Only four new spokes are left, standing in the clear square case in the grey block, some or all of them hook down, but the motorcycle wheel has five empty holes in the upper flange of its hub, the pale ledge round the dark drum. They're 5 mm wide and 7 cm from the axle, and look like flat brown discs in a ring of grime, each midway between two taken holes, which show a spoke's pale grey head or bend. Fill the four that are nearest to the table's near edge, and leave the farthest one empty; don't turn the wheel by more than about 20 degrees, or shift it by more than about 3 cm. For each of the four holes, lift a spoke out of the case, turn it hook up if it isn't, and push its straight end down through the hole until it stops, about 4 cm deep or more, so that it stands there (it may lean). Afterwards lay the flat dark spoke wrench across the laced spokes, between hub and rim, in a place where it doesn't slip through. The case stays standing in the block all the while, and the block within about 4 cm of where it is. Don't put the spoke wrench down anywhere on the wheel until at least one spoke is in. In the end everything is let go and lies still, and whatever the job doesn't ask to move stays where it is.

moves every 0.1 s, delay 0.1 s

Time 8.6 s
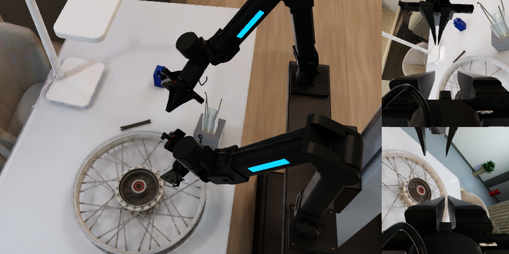C558 R486726409449534421435424509000 L490724387457551575568573490037

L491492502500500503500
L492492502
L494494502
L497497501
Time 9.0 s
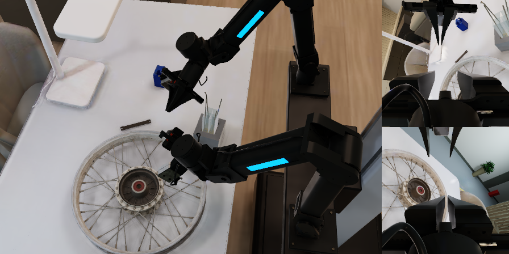C558 R486725409449533421436424509000 L488722387456550575566574490037

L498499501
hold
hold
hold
